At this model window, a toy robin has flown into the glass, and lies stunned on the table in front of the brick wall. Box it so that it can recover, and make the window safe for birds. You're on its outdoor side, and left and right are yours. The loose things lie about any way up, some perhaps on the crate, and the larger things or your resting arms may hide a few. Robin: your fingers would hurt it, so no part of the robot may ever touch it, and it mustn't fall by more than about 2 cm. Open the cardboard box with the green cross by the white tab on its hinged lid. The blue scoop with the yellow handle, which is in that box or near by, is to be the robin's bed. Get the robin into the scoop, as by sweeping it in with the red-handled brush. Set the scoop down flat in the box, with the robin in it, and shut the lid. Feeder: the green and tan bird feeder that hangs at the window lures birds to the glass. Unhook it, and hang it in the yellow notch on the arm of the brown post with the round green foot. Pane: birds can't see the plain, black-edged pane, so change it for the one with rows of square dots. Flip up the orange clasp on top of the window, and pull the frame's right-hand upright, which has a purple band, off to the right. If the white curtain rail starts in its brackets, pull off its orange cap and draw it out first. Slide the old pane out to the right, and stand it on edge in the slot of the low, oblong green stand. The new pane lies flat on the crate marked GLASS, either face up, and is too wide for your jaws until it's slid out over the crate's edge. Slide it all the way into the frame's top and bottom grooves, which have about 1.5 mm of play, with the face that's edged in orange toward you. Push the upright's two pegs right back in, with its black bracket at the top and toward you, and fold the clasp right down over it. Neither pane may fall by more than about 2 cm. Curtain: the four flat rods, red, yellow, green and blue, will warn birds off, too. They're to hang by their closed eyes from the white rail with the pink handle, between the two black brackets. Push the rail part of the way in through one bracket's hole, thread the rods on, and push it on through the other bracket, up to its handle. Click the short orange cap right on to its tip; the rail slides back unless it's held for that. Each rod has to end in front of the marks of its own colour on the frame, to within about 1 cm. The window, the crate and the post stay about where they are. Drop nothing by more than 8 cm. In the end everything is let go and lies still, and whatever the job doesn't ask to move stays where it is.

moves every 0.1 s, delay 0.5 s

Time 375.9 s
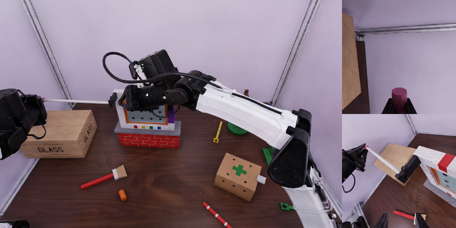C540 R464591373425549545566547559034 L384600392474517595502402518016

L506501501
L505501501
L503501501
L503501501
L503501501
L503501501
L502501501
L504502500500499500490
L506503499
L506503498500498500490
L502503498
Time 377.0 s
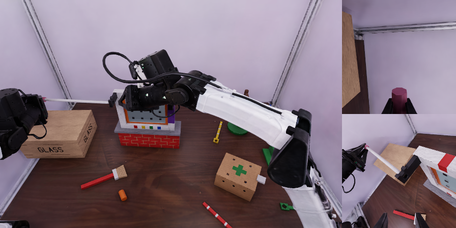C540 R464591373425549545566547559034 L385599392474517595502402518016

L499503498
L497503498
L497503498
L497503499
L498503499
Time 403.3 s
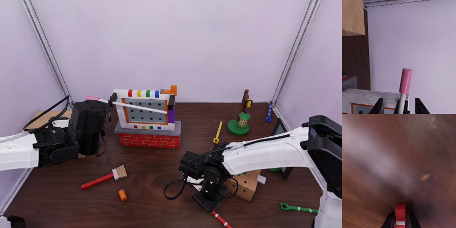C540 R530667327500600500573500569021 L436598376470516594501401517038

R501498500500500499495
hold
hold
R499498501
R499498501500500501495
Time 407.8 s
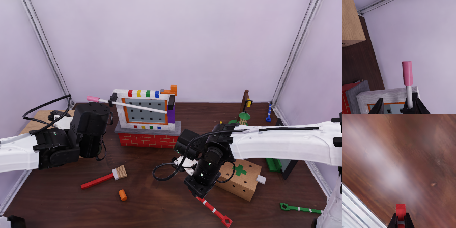C540 R517648329481598500564513576009 L438599374473517595528407524038

R457480507501489520491 L505499491495507518500
R459483508501489519491 L505499491495508519500
R458482508501489519491 L505500490495508520500
R458479510501489519491 L507499488494509522500
R461478509502490518491 L508499488494510524500
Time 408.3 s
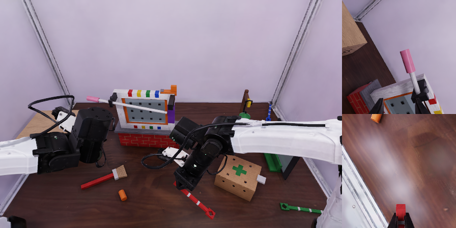C540 R502637330457590498548525584009 L442600371477518596553420528038

R471483507501492514491 L508500488494510525500
R479488506501494511491 L506500488494510525500
R484495505500496508491 L506501488494510525500
R487499505500497506491 L506501488494510525500
R488501505501497505491 L506501488495511525500
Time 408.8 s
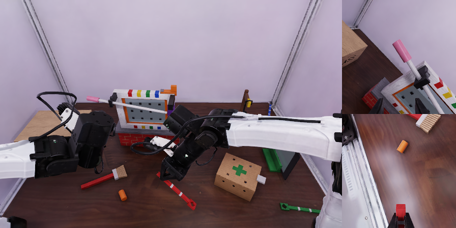C540 R492630332443582494535531588009 L444601369481518596571434526038

R488501505501497505491 L507501488495511526500
R488502505501498505491 L507501487496511526500
R488502505501498505491 L508501488496511525500
R490501505501498504491 L507501488496511525500
R493500503501498503491 L506501488496511525500
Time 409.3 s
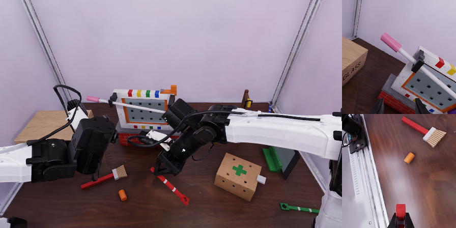C540 R488626333438578492530533590009 L447602365487520597590462520038

R496498502 L505500488496511525500
R498497501 L506501488497511525500
R499498500 L506502488497511525500
L506502488497512525500
L506501488497512525500
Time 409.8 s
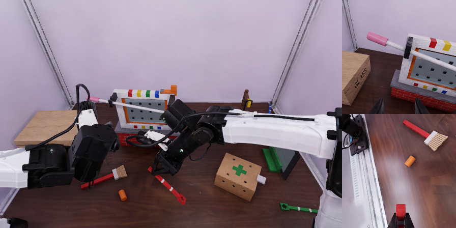C540 R486627334436577491528533590009 L449604361492520598599490511038

L506500488498512524500
L507501488498512524500
L507502487498512524500
L506502488498512525500
L506502488499512524500
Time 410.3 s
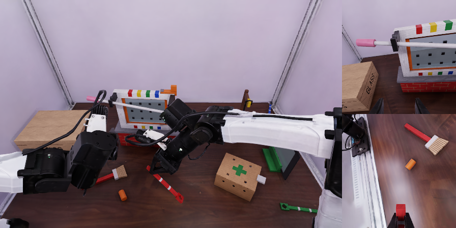C540 R485626334435575491526533591009 L451605357497522598598520499038

L505502488499511524500
L505502488499512524500
L506501488499512524500
L505500488500512524500
L505501487500512524500
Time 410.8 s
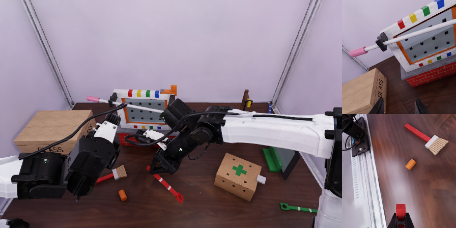C540 R485626334435575491526533591009 L453606353503523597585551486038

L505502487500512524500
L505502488501512524500
L504502488501512524500
L504502488501512523500
L505500488501512523500
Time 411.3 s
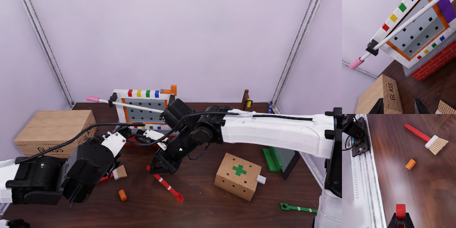C540 R485626334435575491526533591009 L455607349508524597563574476038

L505501488501512523500
L504502488502512523500
L503501491501509516500
L502501491501509515500
L503500491501509515500
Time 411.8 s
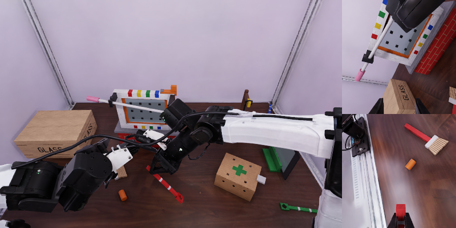C540 R485626334435575491526533591009 L457609346513525596535589472038

L503499491501508512500
L503500490501508513500
L503501490501508514500
L502501491501507512500
L501500494500505508500
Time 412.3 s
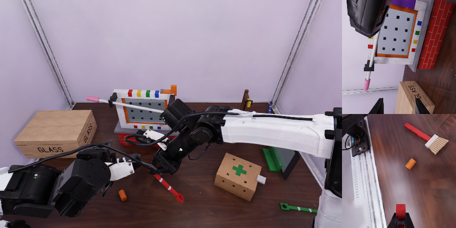C540 R485626334435576491526533591009 L457610343516526595511595472038

L500499497500503503500
L500498498
L500498498
L500497498
L501498498
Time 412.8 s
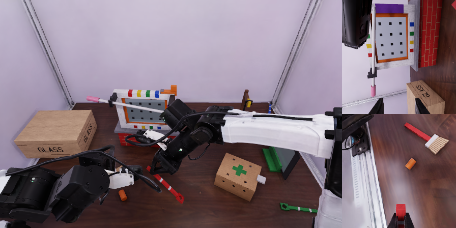C540 R485626334435576491526533591009 L458610340519527594491596474038

L501499498
L502500498
hold
hold
hold
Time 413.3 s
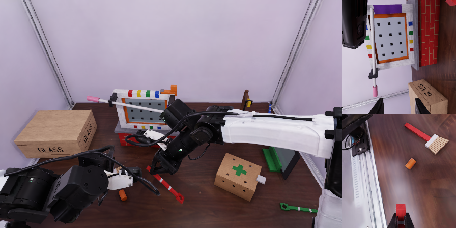C540 R485626334435576491526533591009 L458610340520527594489596475038

L503503497501502506500
L506506494502504513500
L514506488502505514500
L519506485503505515500
L526508482503504514500
L530507482504503512500
L528508484504501510500
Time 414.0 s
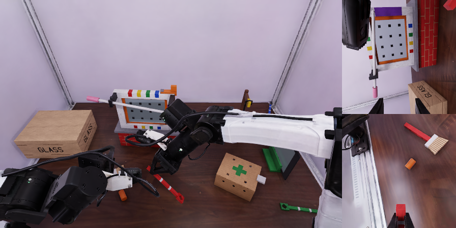C540 R485627334435576491526533591009 L459610339522528593487596475038

L528510484505501511500
L528510484505501511500
L531510484506501512500
L521505490505500509500
L522505491506500509500
